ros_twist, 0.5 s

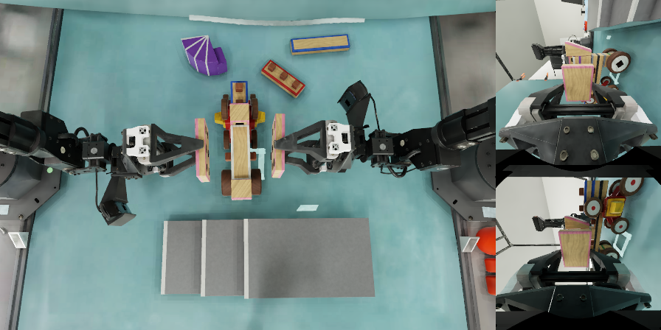R 10 -57 125, -1 100 1, -2 1 -100, 63. L 12 87 126, 6 -100 1, 1 0 -100, 63. Camera -131 8 668, 21 -1 -98, 0 -100 1

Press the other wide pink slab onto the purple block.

right_twist: {linear: {x: -0.012, y: 0.023, z: -0.005}, angular: {x: 0.01, y: 0.00, z: 0.04}}
right_gripper: {position: 0.022}
left_twist: {linear: {x: -0.008, y: -0.029, z: -0.005}, angular: {x: 0.01, y: 0.02, z: -0.04}}
left_gripper: {position: 0.022}
